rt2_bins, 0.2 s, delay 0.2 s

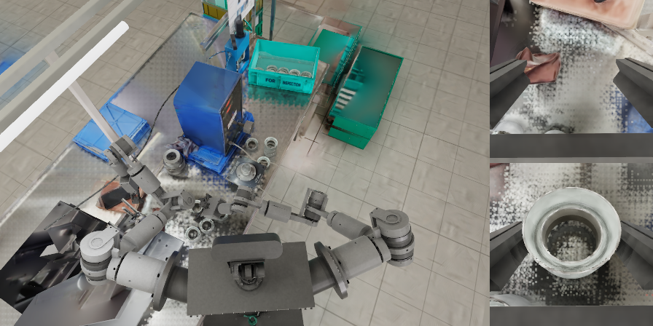R 337 242 28, 30 63 -72, 90 -43 0, 70. L 388 476 138, -3 -1 -100, 100 -1 -2, 74. Camera -142 -1 1390, 46 -1 -89, -6 -100 -2

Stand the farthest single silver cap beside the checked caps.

0 128 128 129 128 128 128 35 128 128 128 128 128 128 0
